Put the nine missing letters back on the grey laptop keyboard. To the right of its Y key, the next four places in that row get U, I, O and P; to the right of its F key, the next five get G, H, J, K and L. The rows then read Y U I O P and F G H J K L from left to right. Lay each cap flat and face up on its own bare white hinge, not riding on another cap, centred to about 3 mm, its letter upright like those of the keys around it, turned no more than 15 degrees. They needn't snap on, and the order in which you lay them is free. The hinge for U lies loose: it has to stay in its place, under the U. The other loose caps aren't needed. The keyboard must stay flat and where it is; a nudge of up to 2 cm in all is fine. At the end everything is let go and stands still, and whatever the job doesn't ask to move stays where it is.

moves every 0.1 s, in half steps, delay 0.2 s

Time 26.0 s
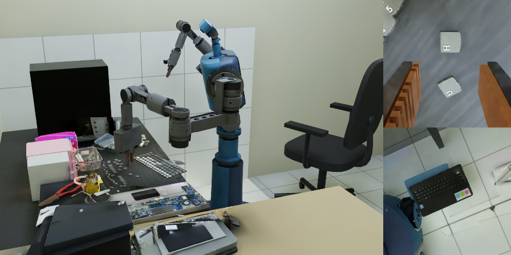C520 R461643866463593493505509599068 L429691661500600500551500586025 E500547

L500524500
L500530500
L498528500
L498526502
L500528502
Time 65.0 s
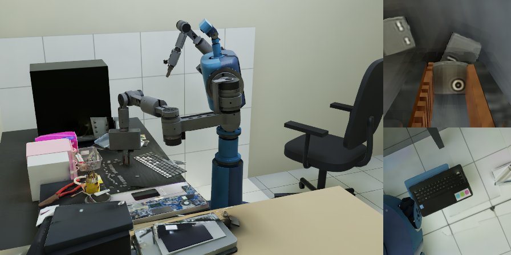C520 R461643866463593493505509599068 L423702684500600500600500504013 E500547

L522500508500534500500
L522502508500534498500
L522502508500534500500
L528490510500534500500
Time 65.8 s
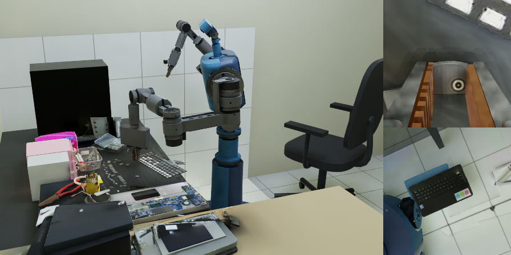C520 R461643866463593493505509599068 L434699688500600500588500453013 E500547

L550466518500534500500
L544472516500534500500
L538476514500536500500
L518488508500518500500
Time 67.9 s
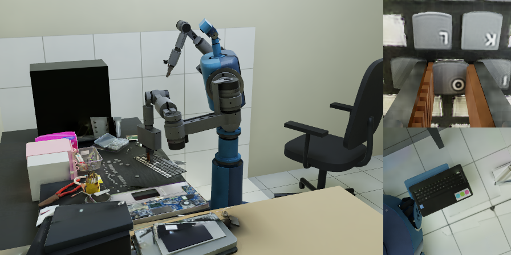C520 R461643866463593493505509599068 L448703694500600500564500423013 E500547

L502490500
L502480500
L490486496500488500500
L478496494500478500500
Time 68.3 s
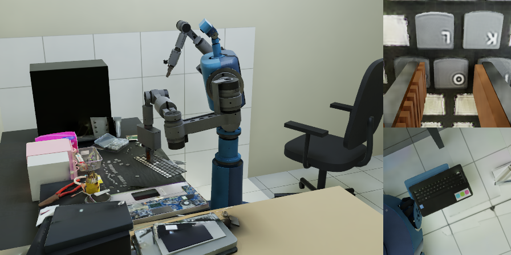C520 R461643866463593493505509599068 L448702694500600500563500423020 E500547

L474498492500476500500
L476498492500476500500
L476500492500476500500
L476500492500476500500
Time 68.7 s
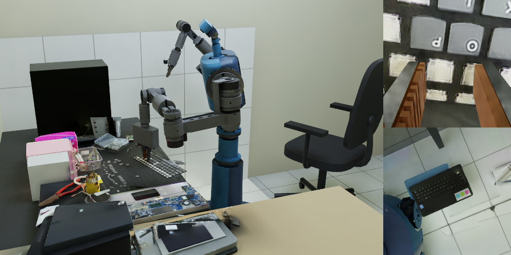C520 R461643866463593493505509599068 L445700693500600500573500432020 E500547

L476500492500476500500
L476498492500476500500
L454478484500476500500
L430458477500476500500
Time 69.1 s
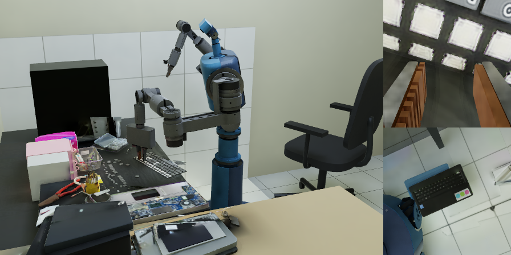C520 R461643866463593493505509599068 L439700690500600500586500448020 E500547

L434456479500474500500
L444462482500474500500
L472482490500488500500
L494496500
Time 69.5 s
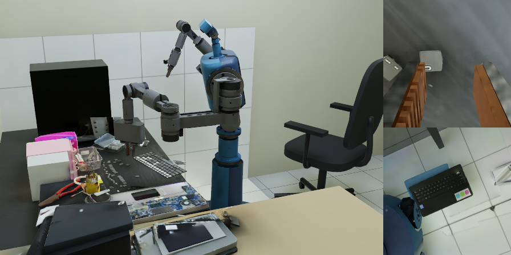C520 R461643866463593493505509599068 L427693687500600500593500463020 E500547

hold
hold
hold
hold
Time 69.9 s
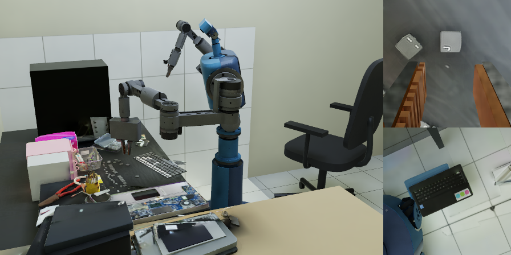C520 R461643866463593493505509599068 L423691686500600500595500469020 E500547

L500512500
L500524500
L500530500
L500528500
L500526500
L500526500
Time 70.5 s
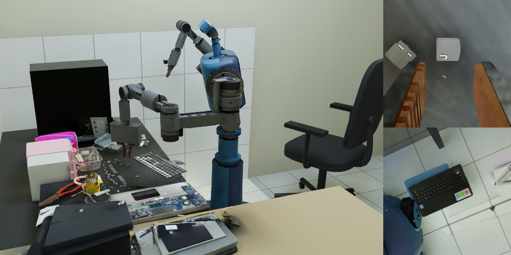C520 R461643866463593493505509599068 L424695686500600500595500469020 E500547

L500530500
L500530500
L500524500
L500518500
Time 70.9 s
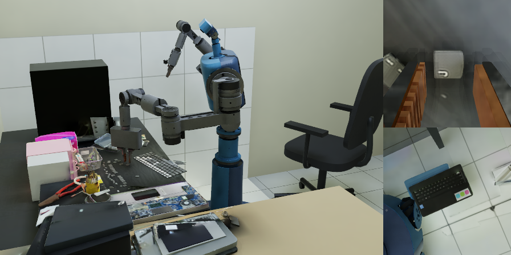C520 R461643866463593493505509599068 L424701686500600500595500469020 E500547

L500512500
L500508500
L500504502500500500490
L500502500500500500490
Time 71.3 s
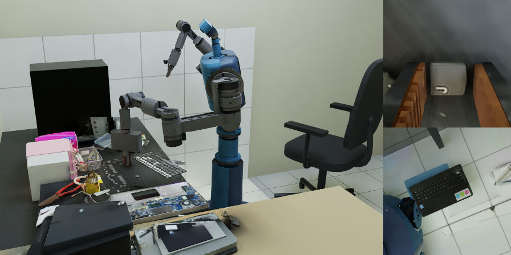C520 R461643866463593493505509599068 L424704686500600500595500469020 E500547

L500502500500500500495
hold
hold
hold
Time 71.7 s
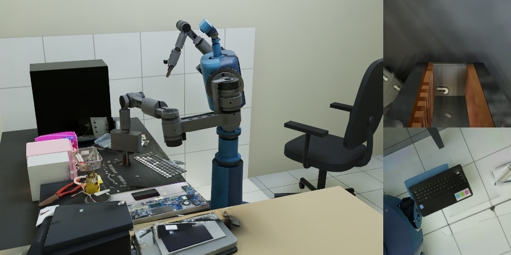C520 R461643866463593493505509599068 L423704686499600500595501469013 E500547

L502490500500500498506
L500480500
L510486502500486500500
L520496502500470500500
L524500502500468500500
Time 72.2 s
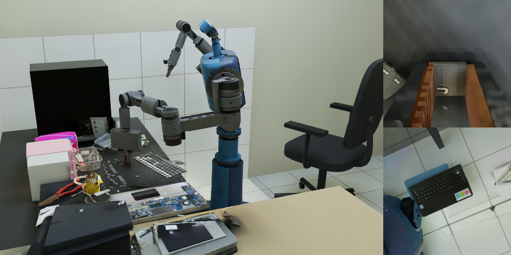C520 R461643866463593493505509599068 L423703686501600500595499469013 E500547

L524500502500468500500
L524500502500468500500
L524500502500468500500
L524500502500468500500
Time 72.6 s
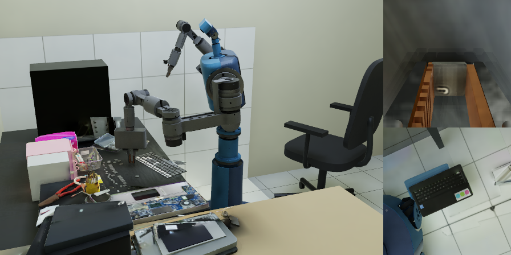C520 R461643866463593493505509599068 L429702687500600500600500496013 E500547

L524500502500470500500
L524500504500470500500
L524500502500468500500
L538484504500468500500
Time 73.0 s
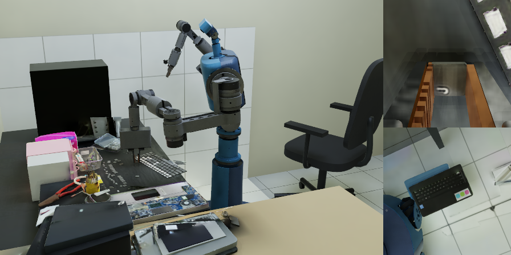C520 R461643866463593493505509599068 L434702688500600500598500520013 E500547

L552470508500468500500
L566460509500468500500
L574454511500470500500
L566458508500470500500
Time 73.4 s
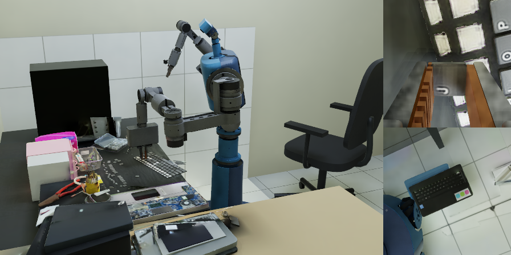C520 R461643866463593493505509599068 L444697689500600500590500545013 E500547

L554464506500468498500
L530480504500482500500
L506496500
hold
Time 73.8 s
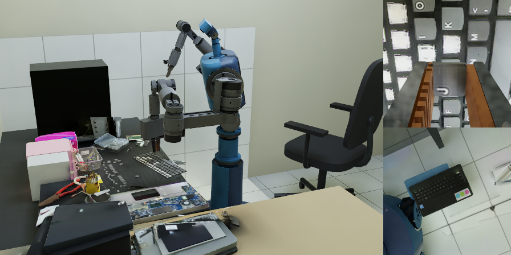C520 R461643866463593493505509599068 L456689691501600500577499563013 E500547

hold
hold
L500512502
L500524502
L500528500
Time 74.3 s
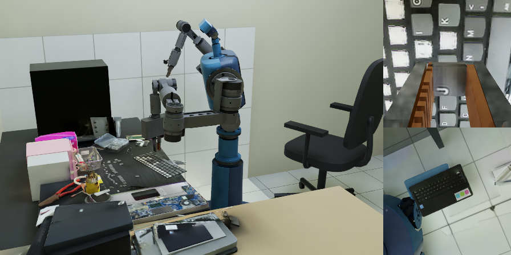C520 R461643866463593493505509599068 L457689691500600500577500564013 E500547

L500528500498502498500
L502528500
L502528502
L500528502
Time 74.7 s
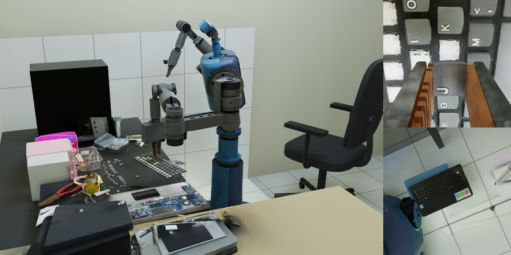C520 R461643866463593493505509599068 L457694691501600500577500564013 E500547

L500528502
L500522500
L500518500
L500512500
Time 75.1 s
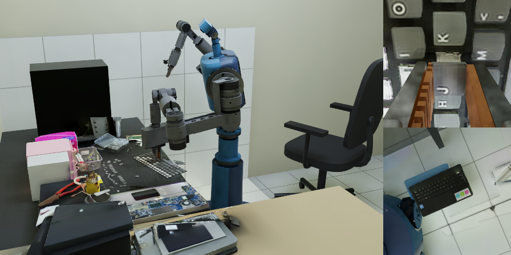C520 R461643866463593493505509599068 L457700691501600499577500563013 E500547

L500508500
L500504500502500500514
L500500500500500500509
L500490500
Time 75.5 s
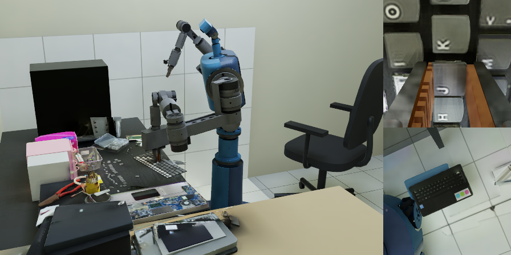C520 R461643866463593493505509599068 L457703691501600500577499563018 E500547

L502480500
L496486490500506500500
L488496480500514500500
L486500476500516500500
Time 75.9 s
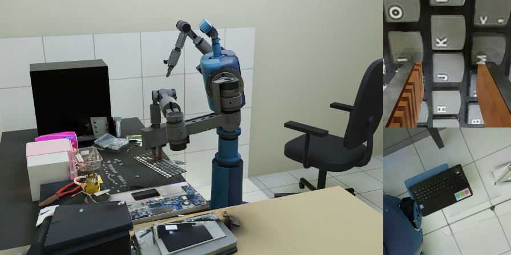C520 R461643866463593493505509599068 L457700691501600500578500562023 E500547

L488500476500516500500
L488500476500516500500
L488500476500514500500
L486500476500514500500
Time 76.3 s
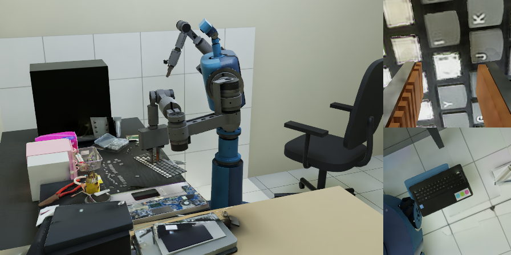C520 R461643866463593493505509599068 L454700686501600499585500552023 E500547

L486500476502516500500
L488500478502516500500
L488500476500514500500
L488498476500514500500
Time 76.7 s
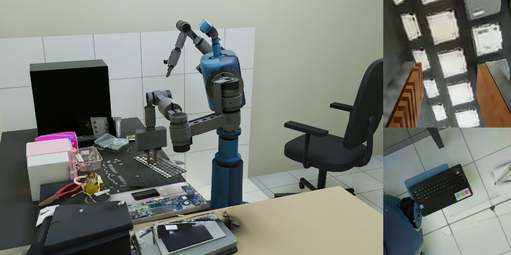C520 R461643866463593493505509599068 L451700681500600500591500541023 E500547

L488498476500516500500
L486500476500516500500
L486500476500514500500
L488500476500514500500
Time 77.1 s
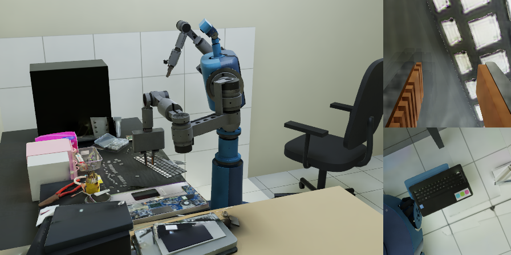C520 R461643866463593493505509599068 L449700676500600500596500529023 E500547

L488500476500516500500
L488500478500516500500
L488500476500516500500
L476480456500516500500
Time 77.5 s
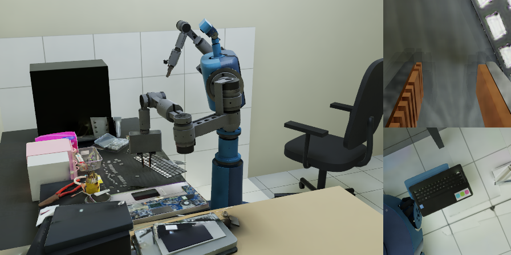C520 R461643866463593493505509599068 L446700671500600500598500518023 E500547

L466460438500514500500
L466458440500514500500
L472464448500514500500
L486480472500508500500
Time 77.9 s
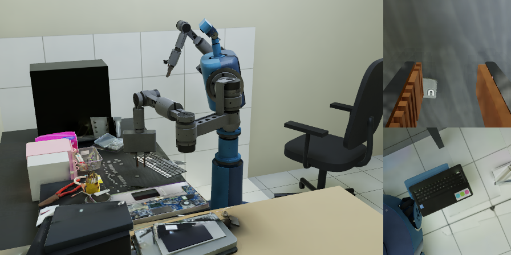C520 R461643866463593493505509599068 L441695661500600500600500505023 E500547

L496494492
hold
hold
hold
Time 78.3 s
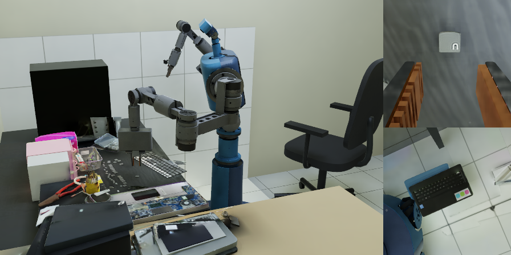C520 R461643866463593493505509599068 L438691656500600500600500500023 E500547

L500514502
L500524502
L500528500
L500528500
L498528500
L498528500
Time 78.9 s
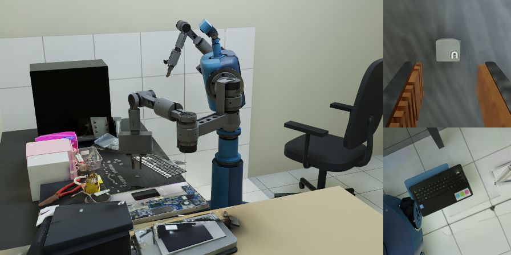C520 R461643866463593493505509599068 L438695656500600500600500500023 E500547

L500528502
L500528502
L500522500
L500518500
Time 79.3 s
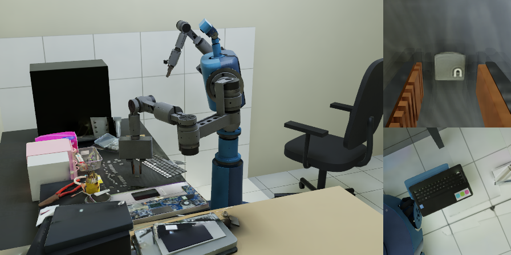C520 R461643866463593493505509599068 L438701656500600500600500500023 E500547

L500512500
L500508500
L500504500500500498487
L500502500500500498487
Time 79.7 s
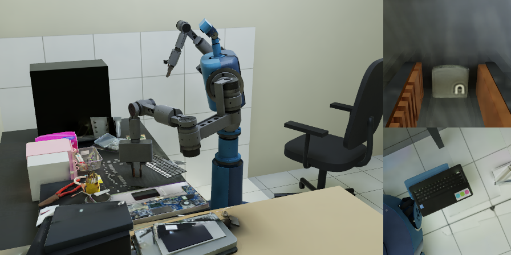C520 R461643866463593493505509599068 L438704656500600500600500500023 E500547

L500502500500500500495
hold
hold
hold
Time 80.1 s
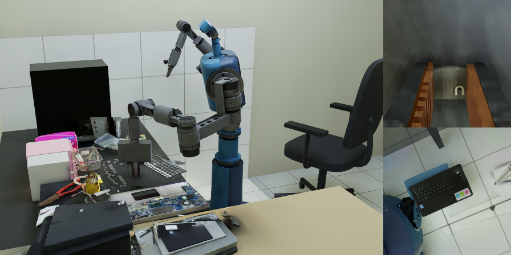C520 R461643866463593493505509599068 L437704656500600500600500500013 E500547

L502490500500500500506
L502478500
L506486510500512500500
L512496520500524500500
L512500522500528500500
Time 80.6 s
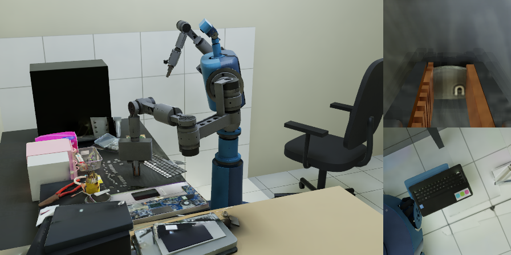C520 R461643866463593493505509599068 L438702657500600500600500498013 E500547

L512500522500528500500
L512500522500528500500
L514500522500528500500
L514500524500528500500
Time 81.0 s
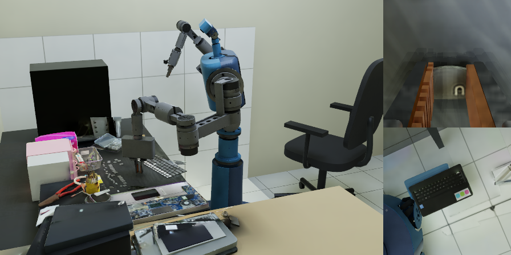C520 R461643866463593493505509599068 L440702662500600500597500477013 E500547

L512500522500528500500
L512500522500530500500
L514500524500528498500
L520484536500528498500
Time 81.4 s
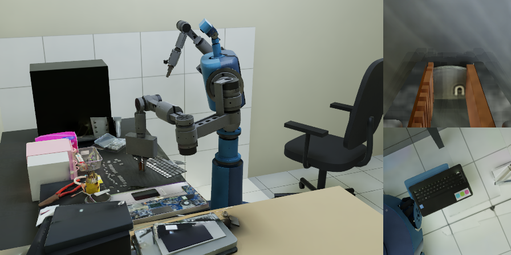C520 R461643866463593493505509599068 L443702667500600500590500456013 E500547

L526468548500530500500
L532458558500530502500
L536454564500528500500
L532460558500528500500
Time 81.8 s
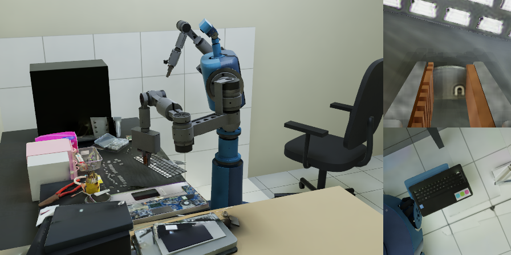C520 R461643866463593493505509599068 L448697675500600500578500438013 E500547

L528466552500530500500
L516480528500518500500
L504494508
hold
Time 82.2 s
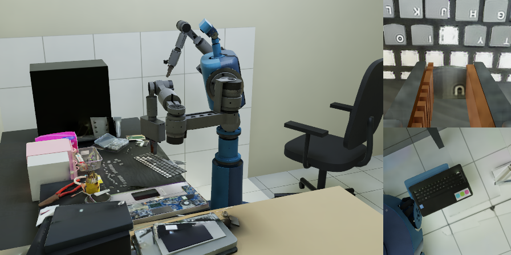C520 R461643866463593493505509599068 L454689686500600500564500423013 E500547

hold
L500514500
L502526500
L502528500
L500526502
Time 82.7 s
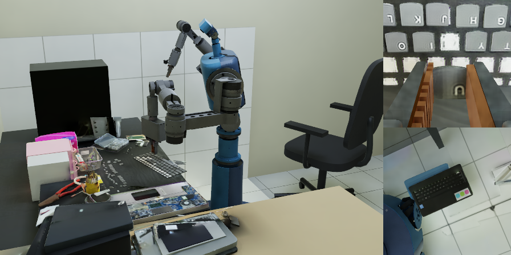C520 R461643866463593493505509599068 L454691687500600500563500423013 E500547

L500526500
L502528500
L502530500
L500528500
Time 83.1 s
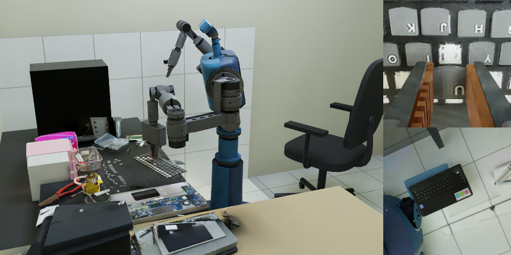C520 R461643866463593493505509599068 L455696687500600500563500423013 E500547

L500522500
L500518500
L500514500
L500508500
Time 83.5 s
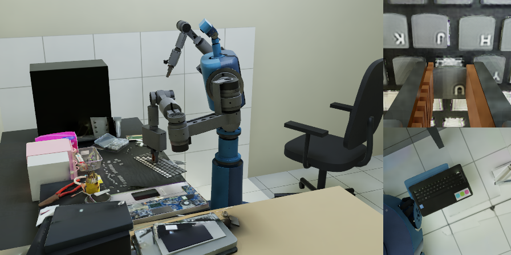C520 R461643866463593493505509599068 L455701687500600500563500423013 E500547

L500502500500498500514
L500500500500498500508
L500490500
L500480500
